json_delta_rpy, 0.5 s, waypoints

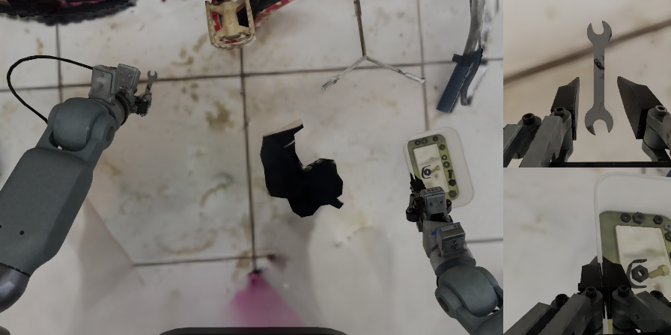R 378 -365 45, 71 3 -70, 23 -96 19, 2. L 576 254 32, 39 -11 -92, -27 -96 0, 33. Camera 369 14 1001, 3 -1 -100, -1 -100 1

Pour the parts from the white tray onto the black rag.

{"right": {"position": {"x": 1.0, "y": -0.2, "z": 28.0}, "rotation": {"roll": 0.1, "pitch": -0.2, "yaw": 0.0}, "grip": 0.00}, "left": {"position": {"x": -0.6, "y": 0.6, "z": -0.2}, "rotation": {"roll": 0.1, "pitch": 0.0, "yaw": 0.0}, "grip": 0.32}}
